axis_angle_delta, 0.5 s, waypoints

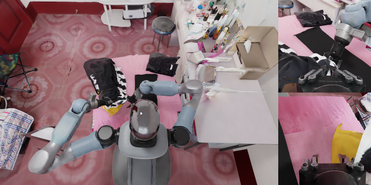R 327 161 38, -23 61 -76, 37 77 51, 52. L 311 209 200, 45 -65 -61, -70 -68 22, 10. Camera -161 13 1259, 45 2 -89, 3 -100 -1

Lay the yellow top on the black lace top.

right position: -1.5 3.7 -1.7; rotation: 0.81 0.23 0.54 0.4; gripper: 5.0
left gripper: 0.0
